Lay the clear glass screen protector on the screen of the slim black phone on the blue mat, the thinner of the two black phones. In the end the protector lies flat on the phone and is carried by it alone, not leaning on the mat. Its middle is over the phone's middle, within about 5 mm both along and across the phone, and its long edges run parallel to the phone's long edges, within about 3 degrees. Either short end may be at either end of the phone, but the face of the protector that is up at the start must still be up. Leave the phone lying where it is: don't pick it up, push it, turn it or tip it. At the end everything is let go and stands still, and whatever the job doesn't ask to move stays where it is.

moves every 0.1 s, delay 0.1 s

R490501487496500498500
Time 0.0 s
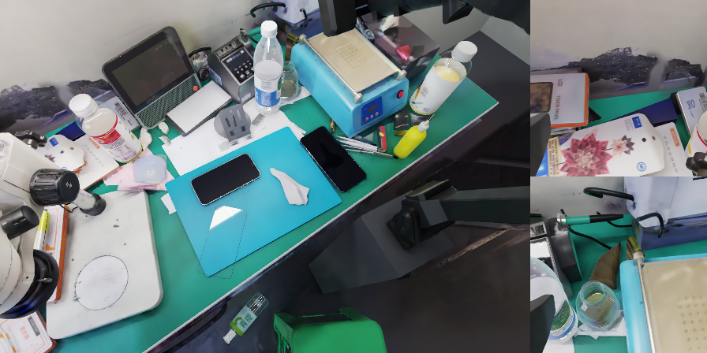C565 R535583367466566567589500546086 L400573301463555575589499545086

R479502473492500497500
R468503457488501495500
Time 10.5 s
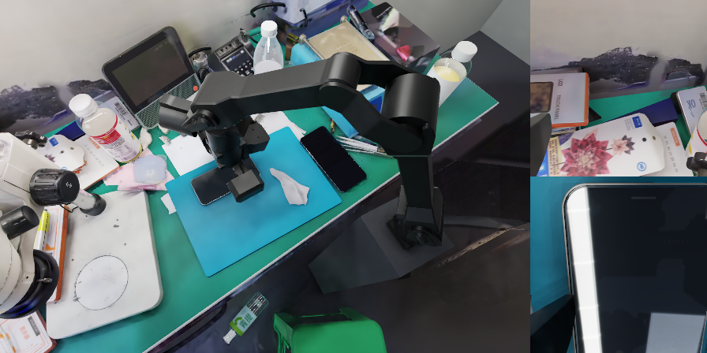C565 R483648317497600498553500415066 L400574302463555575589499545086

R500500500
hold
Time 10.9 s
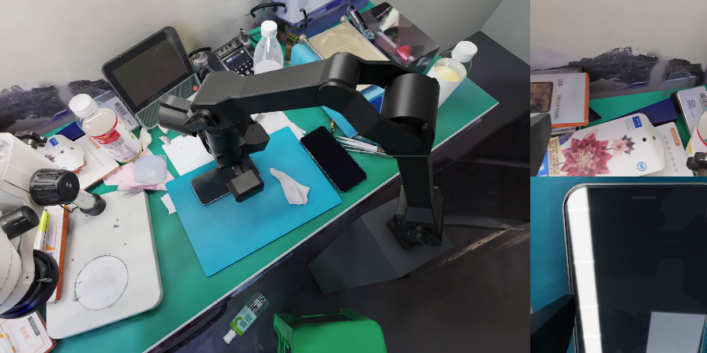C565 R482648317497600498553500415066 L400574302463555575589499545086

hold
R500500500500500501514
R500500500500500500513
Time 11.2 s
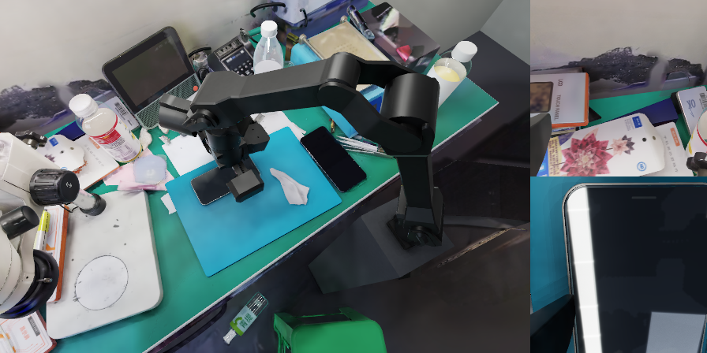C565 R483648317497600498553500415070 L400574302463555575589499545086

R500500500500500500509
hold
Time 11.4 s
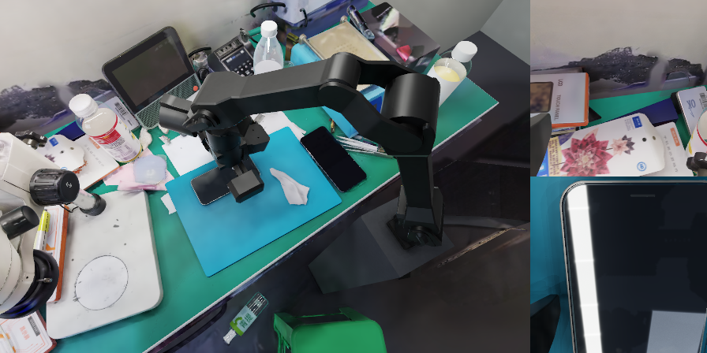C565 R482648317497600498553500415080 L400574302463555575589499545086

hold
hold
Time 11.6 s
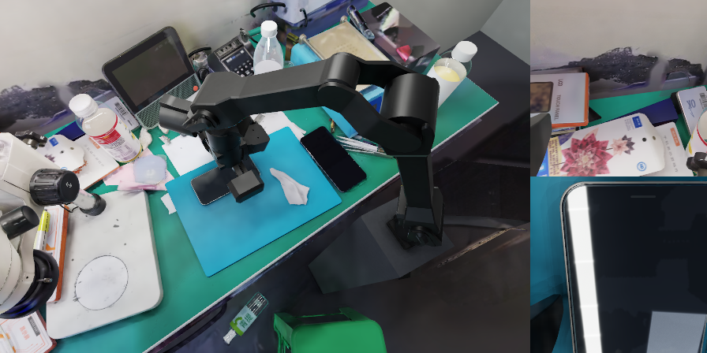C565 R482649317497600498553499415079 L400574302463555575589499545086

hold
R500492500
R500485500
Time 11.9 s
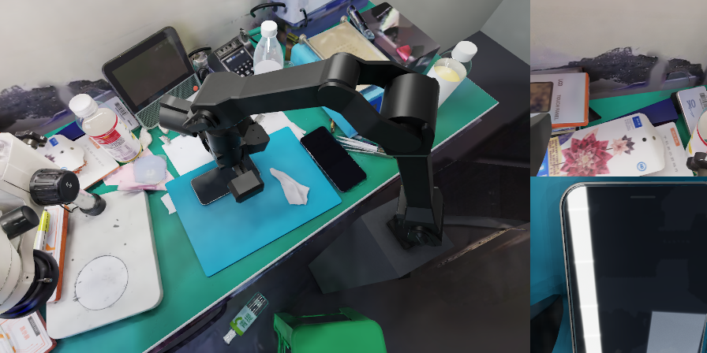C565 R482648317497600498553500415079 L400574302463555575589499545086

R499467500
R500455500
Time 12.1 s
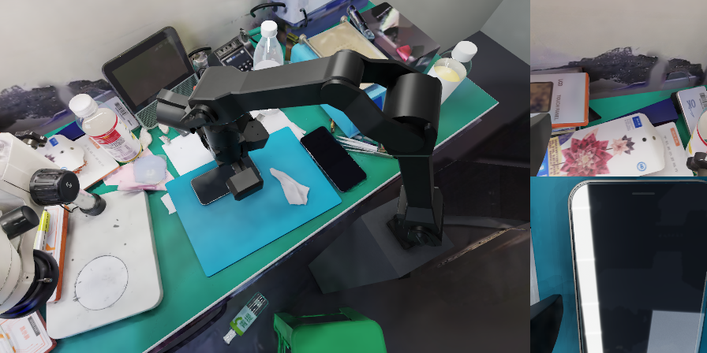C565 R482644317497600498553500415079 L400574302463555575589499545086

R499452501
R500457500
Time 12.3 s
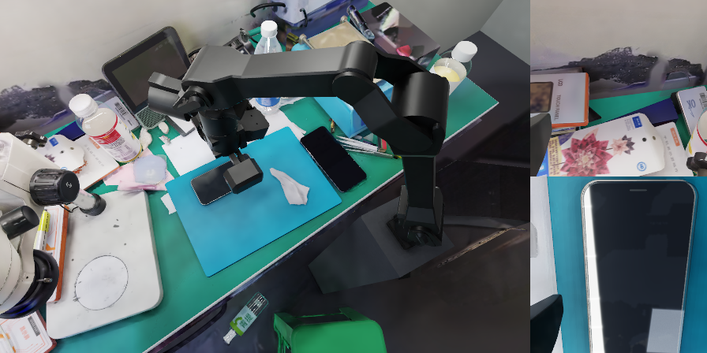C565 R482635317497600498552500415079 L400574302463555575589499545086

R499469500
R500480500
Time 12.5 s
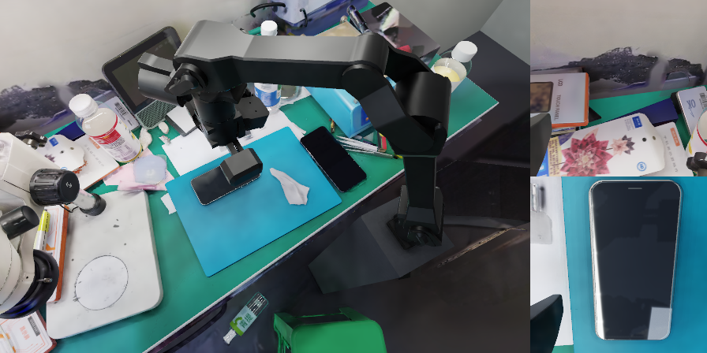C565 R482627317497600498552500415079 L400574302463555575589499545086

R500491500
R500497500
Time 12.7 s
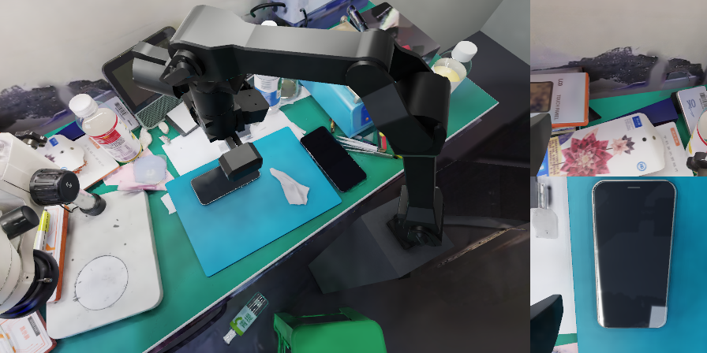C565 R482624317497600498552500415079 L400574302463555575589499545086

hold
hold
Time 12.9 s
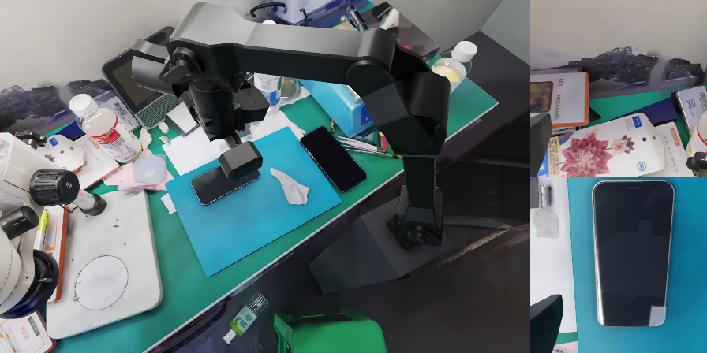C565 R482623317497600498552500415079 L400574302463555575589499545086

hold
hold
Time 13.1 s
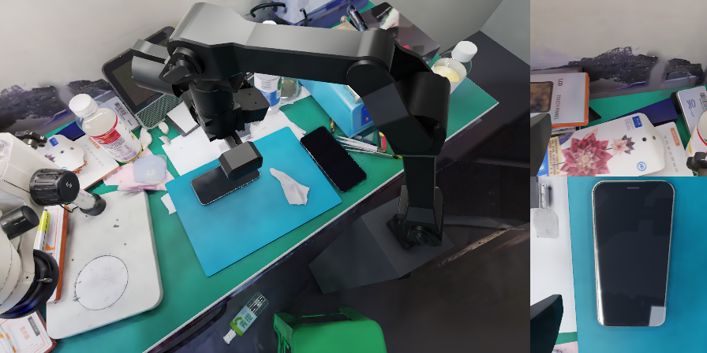C565 R482623317497600498552500415079 L400574302463555575589499545086

hold
hold
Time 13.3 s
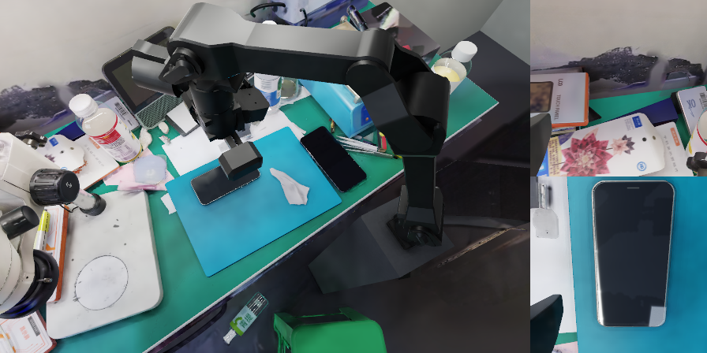C565 R482623317497600498552500415079 L400574302463555575589499545086

hold
hold
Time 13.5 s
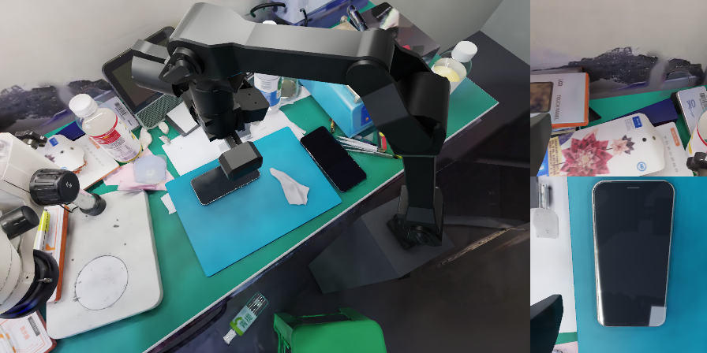C565 R482623317497600498552500415079 L400574302463555575589499545086

hold
hold
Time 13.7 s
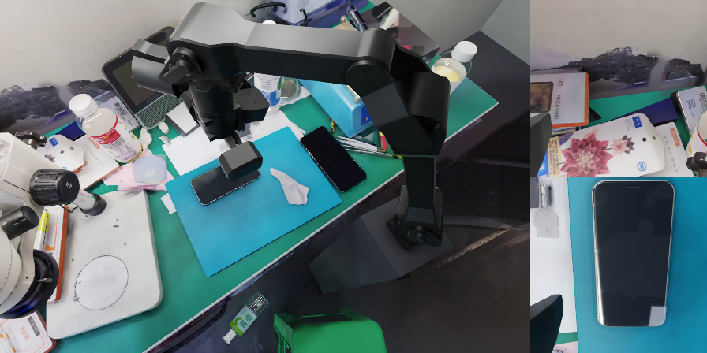C565 R482623317497600498552500415079 L400574302463555575589499545086

hold
hold
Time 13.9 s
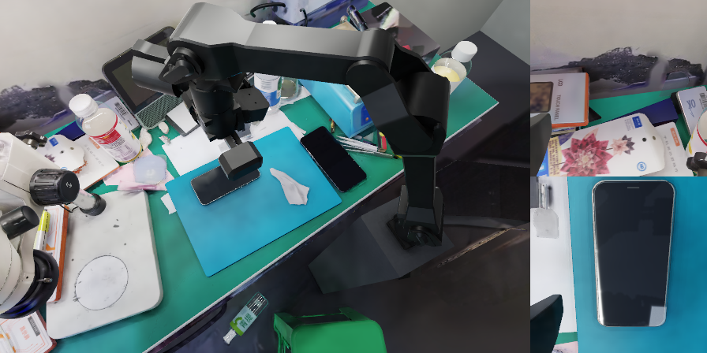C565 R482623317497600498552500415079 L400574302463555575589499545086

done
